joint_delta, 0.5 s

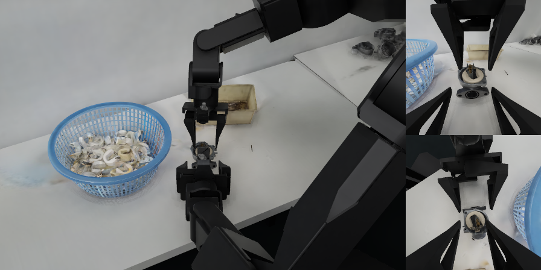R joints -74 -3 101 -45 -41 66 19, 442 94 86, -24 32 -92, 83 56 -2, 47. L joints 16 -37 -48 80 32 -19 13, 426 124 44, 62 -77 -17, -78 -63 0, 73. Camera -98 795 839, 48 -61 -64, -79 -62 0

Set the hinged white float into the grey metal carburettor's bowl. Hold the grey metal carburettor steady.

R462528489488490525495520 L500500500500500500498493
